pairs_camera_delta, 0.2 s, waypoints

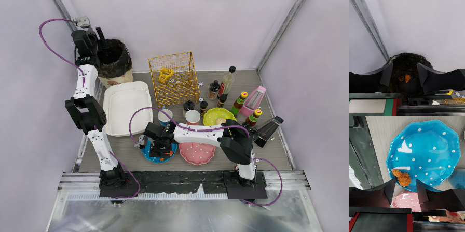R -54 181 823, -32 48 82, -2 -86 50, 60. L -416 -406 833, -19 -83 52, 98 -18 8, 75. Camera 849, -3 -51 -86

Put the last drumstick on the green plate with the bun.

R: position x=+3 y=+5 z=+16 rotation rx=-0.4 ry=+1.2 rz=+0.0 grip=+1 | L: grip=+1
